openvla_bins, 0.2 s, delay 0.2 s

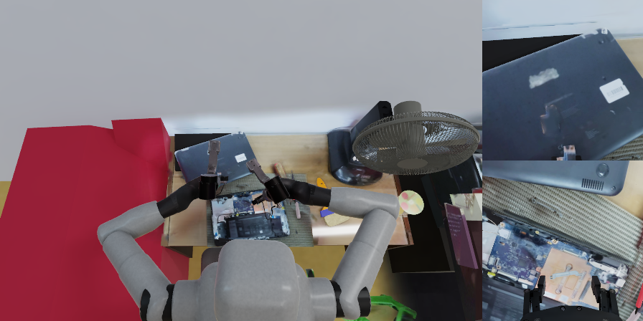R 90 154 1192, -11 22 97, 87 -46 20, 63. L -100 71 1212, 4 -8 100, 100 4 -4, 25. Camera 1223, 2 -38 -92

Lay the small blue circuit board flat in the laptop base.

128 128 128 128 128 128 229 134 147 122 128 132 142 65
